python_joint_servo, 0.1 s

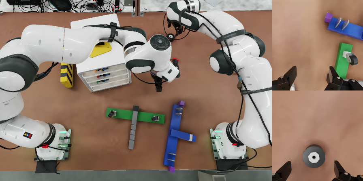R joints 25 58 -8 -57 9 114 77, 728 -248 78, 0 -1 -100, -86 -51 0, 89. L joints -22 32 -56 -99 27 120 3, 248 -93 228, -3 -10 -99, -100 -5 3, 70. Camera -98 20 1039, 36 0 -93, -1 -100 -1
right.servo_j([0.436, 1.019, -0.140, -0.993, 0.152, 1.992, 1.337])
right.gripper.move(0.089)
left.servo_j([-0.379, 0.564, -0.973, -1.723, 0.473, 2.094, 0.045])
left.gripper.move(0.070)

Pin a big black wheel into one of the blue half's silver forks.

right.servo_j([0.443, 1.057, -0.139, -1.011, 0.156, 2.055, 1.338])
